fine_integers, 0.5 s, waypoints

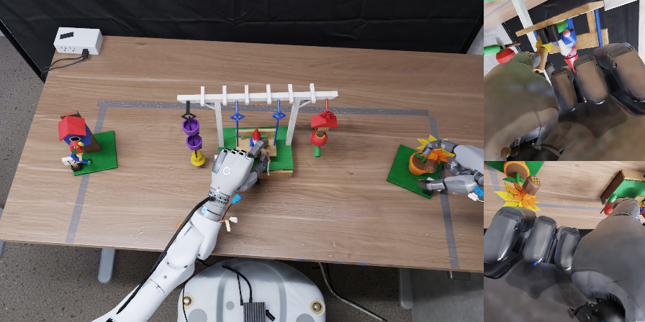R 438 -363 278, 12 52 -85, -95 30 5, 66, tips -54 -127 238, -52 -204 238, -20 -146 137, 1 -146 132, 19 -154 122. L 531 -11 150, 69 -58 -43, 61 15 77, 10, tips -30 160 228, -31 180 231, -8 146 136, 12 148 130, 31 153 121. Camera 26 25 1133, 43 2 -90, 5 -100 0
43828,-36318,27828,-15656,21684,5086,6634,-5391,-12722,23790,-5192,-20438,23762,-2033,-14567,13707,64,-14623,13163,1946,-15369,12200,53055,-1063,14950,15471,13097,2127,1037,-2959,15980,22796,-3088,18001,23060,-780,14606,13622,1240,14789,13049,3100,15345,12071

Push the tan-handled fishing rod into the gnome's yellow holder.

43827,-36310,27842,-15675,21682,5072,6744,-5391,-12764,23794,-5176,-20400,23763,-2033,-14567,13707,64,-14623,13162,1946,-15369,12200,53359,-1080,14841,15466,13069,2150,0,-3003,15896,22844,-3084,17992,23056,-787,14618,13608,1246,14780,13060,3100,15346,12071
